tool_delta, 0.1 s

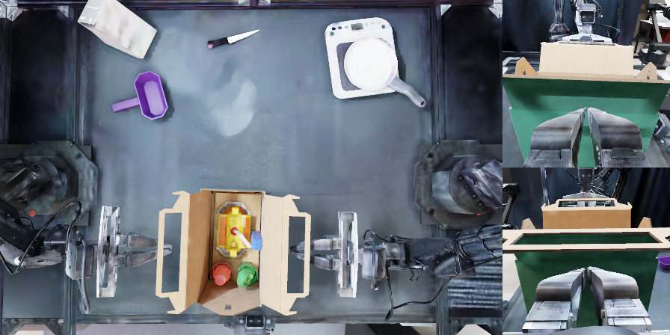R 81 677 -125, -100 3 3, 3 1 100, 0. L -157 650 -116, 98 20 -3, -3 -4 -100, 0. Camera 852, -1 100 4, 100 1 0

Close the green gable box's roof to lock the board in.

R500500500500500500500 L493499503501499504500
